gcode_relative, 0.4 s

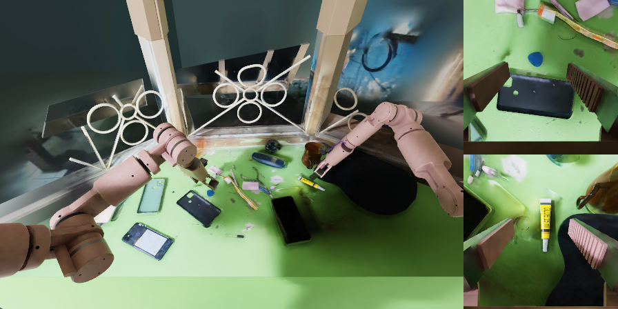R 658 -321 86, 23 26 -94, 77 -63 2, 68. L 596 99 83, 32 -19 -93, -51 -86 0, 71. Base. Camera 59 1 700, 75 0 -66, 1 -100 0

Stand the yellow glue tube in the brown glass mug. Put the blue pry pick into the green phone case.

T1 G91 G1 X12.1 Y10.1 Z-15.4 A-1.9 B-2.0 C-0.2 S37.2
T2 G91 G1 X12.3 Y-1.0 Z-12.8 A-0.4 B-0.4 C-2.3 S46.1
